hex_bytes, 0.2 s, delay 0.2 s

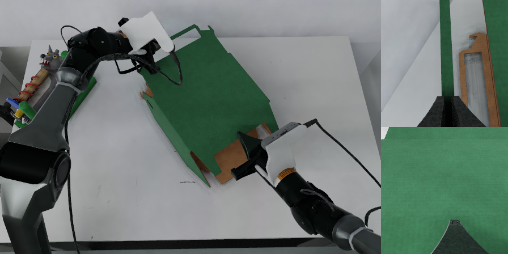R 105 702 296, -52 30 80, 84 1 54, 0. L -97 681 533, 45 71 55, 54 28 -80, 9. Camera 850, -1 91 42, 100 1 0

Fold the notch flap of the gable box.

7547F687F7FE7847F9FFF8168127FD7E88167F2FFF
